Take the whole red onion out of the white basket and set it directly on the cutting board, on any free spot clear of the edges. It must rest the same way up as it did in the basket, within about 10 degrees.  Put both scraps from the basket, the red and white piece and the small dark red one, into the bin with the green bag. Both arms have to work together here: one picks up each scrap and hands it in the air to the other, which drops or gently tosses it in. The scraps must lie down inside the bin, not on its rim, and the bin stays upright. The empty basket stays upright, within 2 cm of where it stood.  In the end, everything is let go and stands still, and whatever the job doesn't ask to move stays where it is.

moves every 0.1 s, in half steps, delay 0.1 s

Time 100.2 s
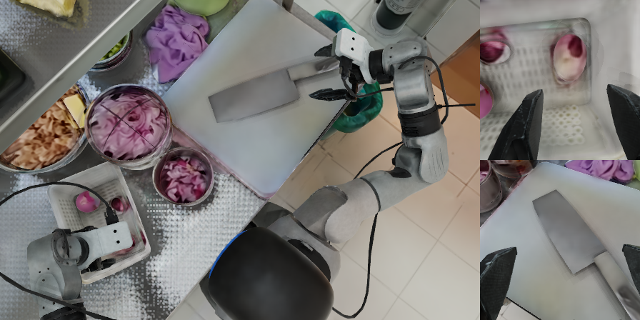C577 R535675338418557511518506598083e581664292 L436700257517598506534500406046e448651211

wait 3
L504510504500504500500
L509522508500508500500
L513540510500508500500
L514552505500508500500
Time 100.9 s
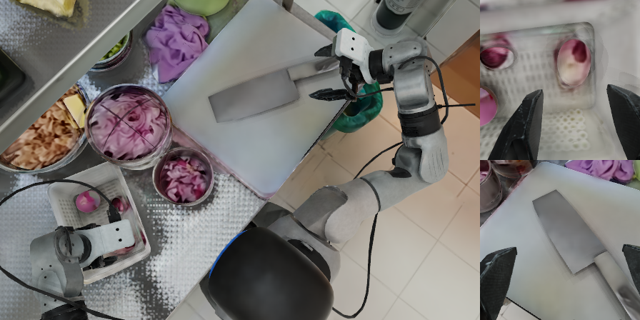C577 R535675338418557511518506598083e581664292 L437702259518598507532501405046e448652211

L513556501
L508552500
L507540498
L503530497
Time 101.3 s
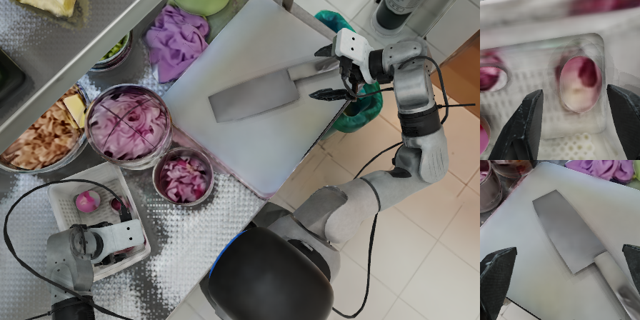C577 R535675338418557511518506598083e581664292 L440710260518598507530502405046e447654212

L503518497e500496506
L501512496e500494506
L503508494
L503506494
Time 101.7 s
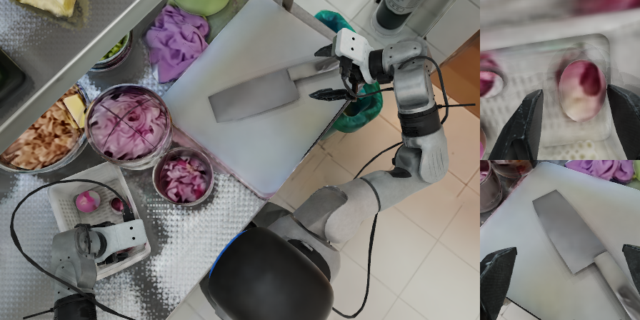C577 R535675338418557511518506598083e581664292 L440713260517598507529502404046e447654213

L501504496
L501504496
hold
hold
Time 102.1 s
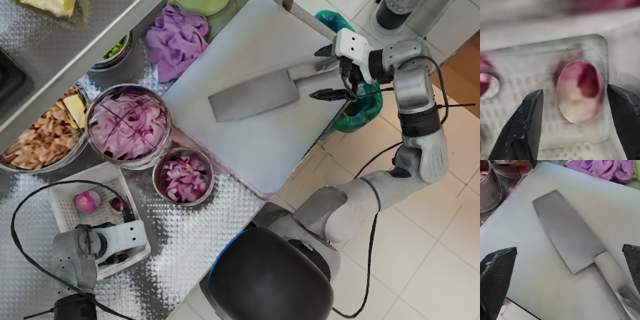C577 R535675338418557511518506598083e581664292 L440713260518598507529501404046e447654213

hold
R500500500500500500471 L501500499497500500460
R500500500500500500471 L501500499500500500460
R500500500500500500484 L500500500500500500468
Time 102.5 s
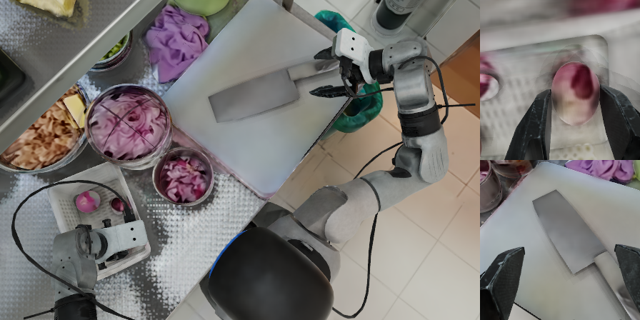C577 R535675338418557511518506598063e581664292 L440713259518598506529501404033e447654213

L500500500500500500468
L499500501500500500468
hold
hold
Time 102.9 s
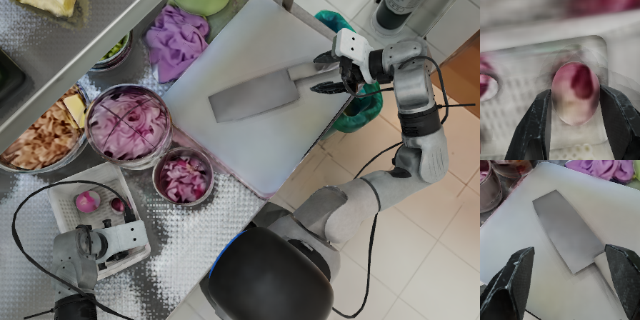C577 R535675338418557511518506598054e581664292 L440713259518598506529501404033e447654213

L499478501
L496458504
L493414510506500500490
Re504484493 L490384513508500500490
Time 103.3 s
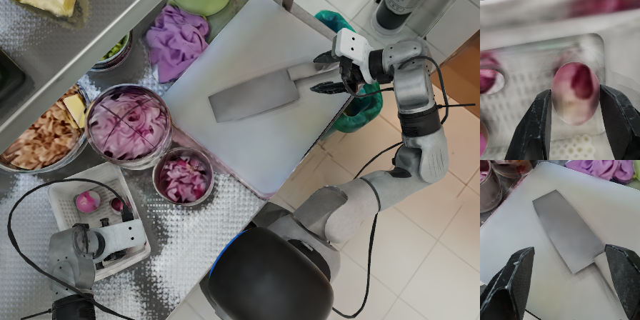C577 R535675338418557511518506598054e581663292 L439708260517598506529501404033e447652213

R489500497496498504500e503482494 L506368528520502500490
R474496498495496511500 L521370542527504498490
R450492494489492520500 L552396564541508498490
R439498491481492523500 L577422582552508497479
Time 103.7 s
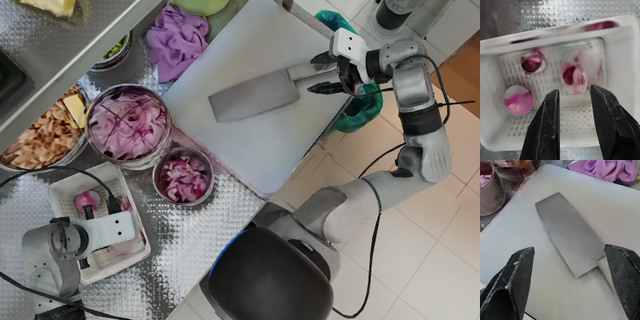C577 R532675338417554509516509598054e581662292 L441686266517597518527513405011e450646213

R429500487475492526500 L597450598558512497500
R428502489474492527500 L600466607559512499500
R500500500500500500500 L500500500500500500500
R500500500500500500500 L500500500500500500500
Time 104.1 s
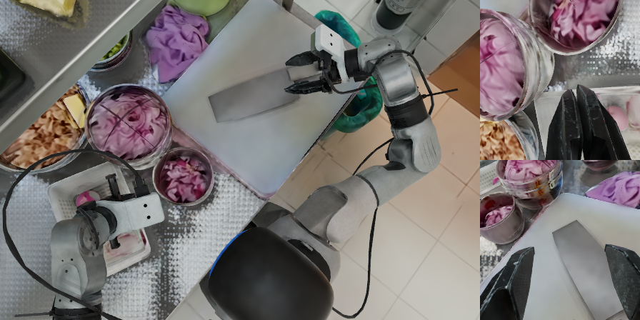C577 R521674336409542499509521597054e579664296 L455678280520587545521541411000e451643212

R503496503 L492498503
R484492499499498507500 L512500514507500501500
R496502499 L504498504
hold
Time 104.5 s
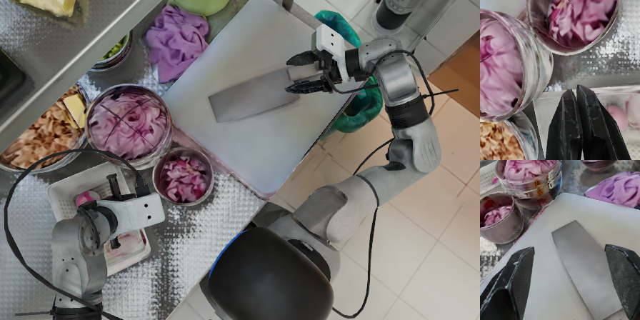C577 R522674337409542500510520597054e579664296 L454678280519588544522540411000e451643212

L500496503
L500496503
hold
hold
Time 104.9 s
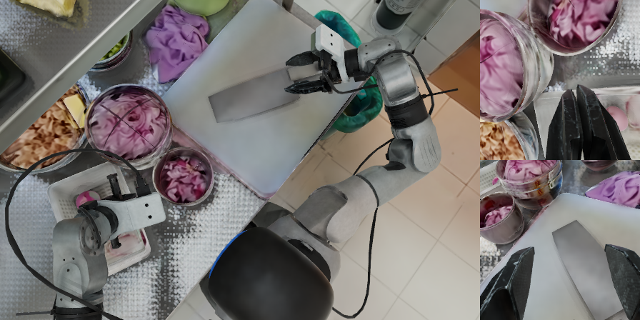C577 R522674337409542500510521597054e579664296 L454678280519587545522541411000e451643212

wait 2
L487506490496494496540
L476512482493486493540
L452526463486470489537
L435538449477460486518
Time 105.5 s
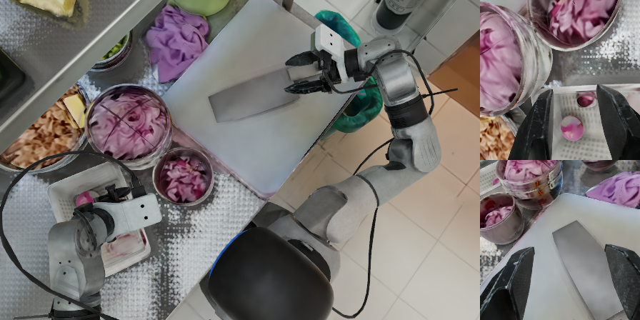C577 R522674337409542500510521597054e579664296 L452678279518588545527539412036e451644211

L424546441473452482506
L422548440471450481500
L429556446471448481500
L440562453473448482500
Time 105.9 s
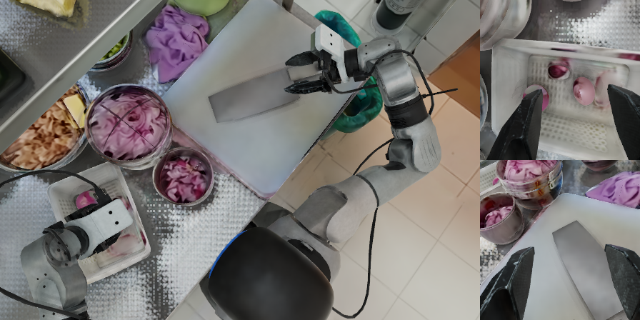C577 R522674337409542500510521597054e579664296 L439686269516592536554523419047e450646209

L460572470474452484500
L478576485476458485500
L491562497481468491500
L497546500487476493500
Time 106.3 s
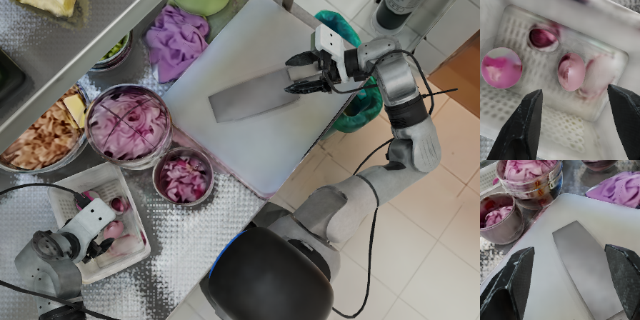C577 R522674337409542500510521597054e579664296 L433698265517595527575505434047e449649212

L499524499493486496500
L499512499496494499500
L497506497
L497506497
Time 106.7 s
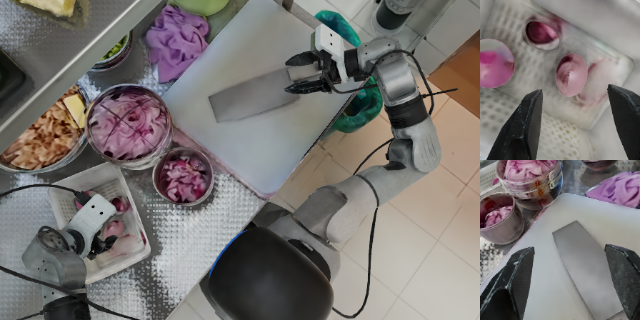C577 R522674337409542500510521597054e579664296 L433702265517595525580501440047e448650214

L498504496
L498504496
L500504497
hold
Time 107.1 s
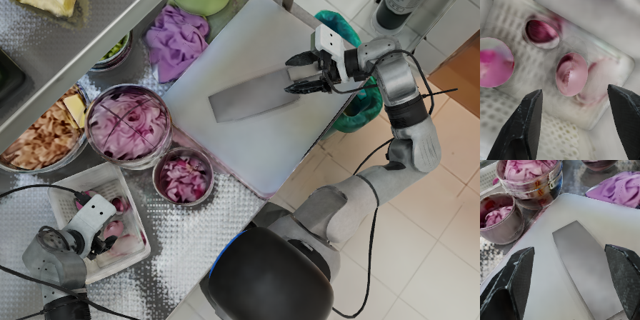C577 R522674337409542500510521597054e579664296 L433702265517596525580501441047e448650214

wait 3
L502516504500502500500
L503532508500504500500
L505548513500508500500
L503552514501508501500
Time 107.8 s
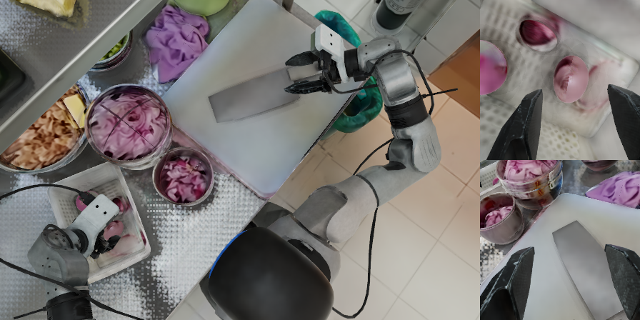C577 R522674337409542500510521597054e579664296 L433707266518596523580500439047e447652215

L500540511501506501500
L497526509
L496512507
L497504503
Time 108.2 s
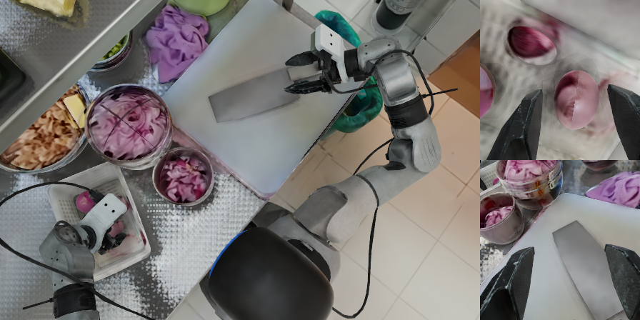C577 R522674337409542500510521597054e579664296 L434714267519596523578500437047e446655217

hold
hold
hold
L494502494
L494504489
